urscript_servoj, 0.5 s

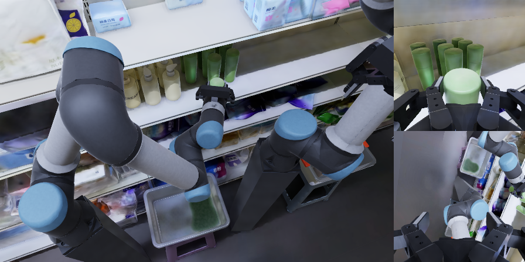R joints -132 -112 66 -40 -95 14, -196 -268 602, 10 -2 -99, 96 27 9, 85. L joints -208 -57 119 -197 -26 -43, 266 -225 178, 84 -44 -31, -46 -89 0, 51. Camera -327 66 939, 49 -17 -85, -34 -94 0
servoj([-2.2983, -1.9478, 1.1455, -0.6981, -1.6515, 0.2506]) # right
rq_move(0) # right
servoj([-3.6342, -0.9882, 2.0787, -3.4301, -0.4505, -0.7479]) # left
rq_move(101) # left

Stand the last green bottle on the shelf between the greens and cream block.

servoj([-3.4864, -0.9377, 2.0335, -3.5793, -0.5768, -0.5821]) # left
rq_move(221) # left
